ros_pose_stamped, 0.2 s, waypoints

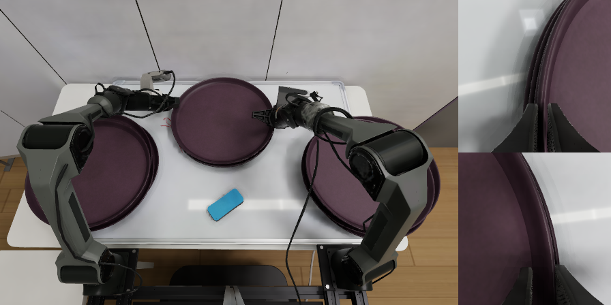R 441 -156 60, 45 7 -89, -10 -99 -13, 13. L 514 179 58, 44 -53 -72, -25 -85 47, 4. Camera -1 -2 761, 42 -1 -91, -2 -100 0
right_pose: {position: {x: 0.4410, y: -0.1561, z: 0.0598}, orientation: {x: -0.970, y: 0.066, z: -0.229, w: 0.053}}
right_gripper: {position: 0.0130}
left_pose: {position: {x: 0.5144, y: 0.1790, z: 0.0580}, orientation: {x: 0.925, y: -0.061, z: 0.258, w: 0.271}}
left_gripper: {position: 0.0043}

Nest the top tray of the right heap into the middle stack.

right_pose: {position: {x: 0.4424, y: -0.1585, z: 0.0610}, orientation: {x: -0.969, y: 0.076, z: -0.230, w: 0.054}}
right_gripper: {position: 0.0000}
left_pose: {position: {x: 0.5143, y: 0.1770, z: 0.0601}, orientation: {x: 0.924, y: -0.064, z: 0.254, w: 0.278}}
left_gripper: {position: 0.0000}
